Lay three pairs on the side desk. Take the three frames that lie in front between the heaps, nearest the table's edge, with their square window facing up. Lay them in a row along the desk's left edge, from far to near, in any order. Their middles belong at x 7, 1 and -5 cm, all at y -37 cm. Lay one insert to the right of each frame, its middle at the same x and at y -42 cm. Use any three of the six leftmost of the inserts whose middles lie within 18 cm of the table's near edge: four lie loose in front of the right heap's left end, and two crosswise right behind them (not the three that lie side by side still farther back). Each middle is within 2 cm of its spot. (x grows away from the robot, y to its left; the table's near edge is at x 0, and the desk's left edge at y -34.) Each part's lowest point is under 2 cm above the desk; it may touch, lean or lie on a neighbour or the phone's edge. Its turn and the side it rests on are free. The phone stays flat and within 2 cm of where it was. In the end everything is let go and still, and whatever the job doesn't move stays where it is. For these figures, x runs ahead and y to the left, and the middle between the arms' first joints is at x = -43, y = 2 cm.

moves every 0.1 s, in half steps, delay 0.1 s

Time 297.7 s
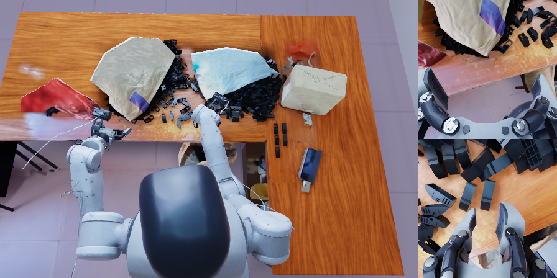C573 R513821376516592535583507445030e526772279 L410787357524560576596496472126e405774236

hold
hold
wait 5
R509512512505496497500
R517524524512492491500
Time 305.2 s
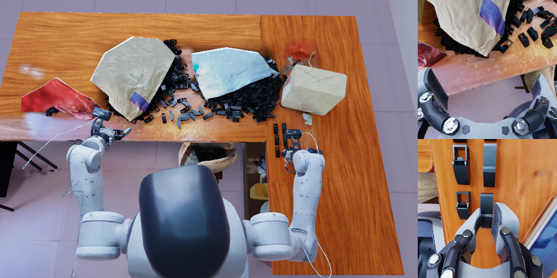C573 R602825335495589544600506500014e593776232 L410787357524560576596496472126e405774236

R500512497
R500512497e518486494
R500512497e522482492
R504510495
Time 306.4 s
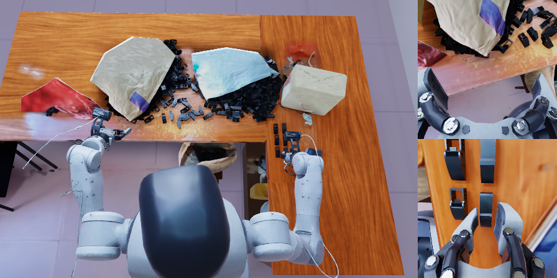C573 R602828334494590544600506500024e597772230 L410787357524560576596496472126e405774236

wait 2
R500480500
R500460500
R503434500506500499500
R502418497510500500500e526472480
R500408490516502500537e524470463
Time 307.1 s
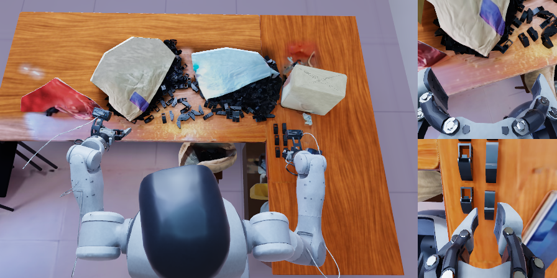C573 R601816334493588547600508501024e598771227 L410787357524560576596496472126e405774236

R498404486520502498537
R494416485518502499540
R495430484516502500526
R499464489510500500514e503486474
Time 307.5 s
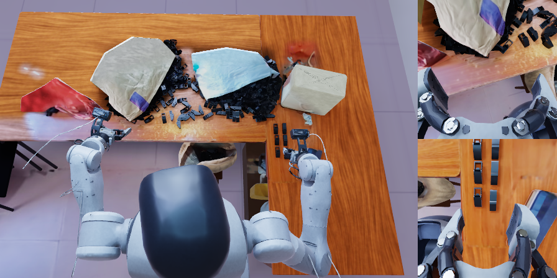C573 R600799331494581558600507500076e599767221 L410787357524560576596496472126e405774236

R501490496e511484486
R502502497
R503500500
hold
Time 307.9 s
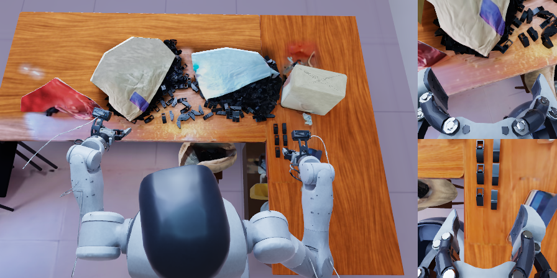C573 R600798330494580559600507501080e600766218 L410787357524560576596496472126e405774236

hold
hold
hold
hold
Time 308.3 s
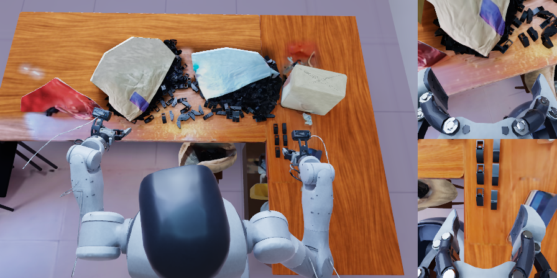C573 R600798331494580559600507501080e600766218 L410787357524560576596496472126e405774236

hold
hold
hold
hold
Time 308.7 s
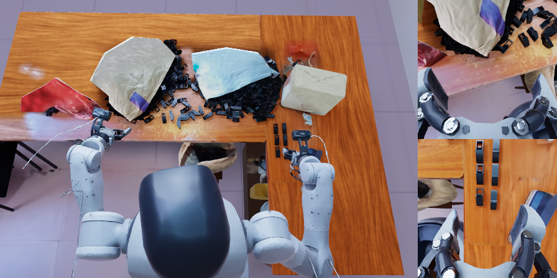C573 R600798331494580559600507501080e600766218 L410787357524560576596496472126e405774236

hold
hold
hold
hold
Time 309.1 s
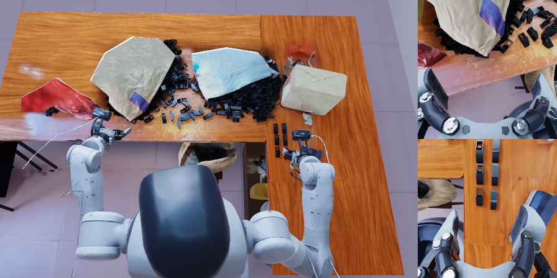C573 R600798331494580559600507501080e600766218 L410787357524560576596496472126e405774236

done
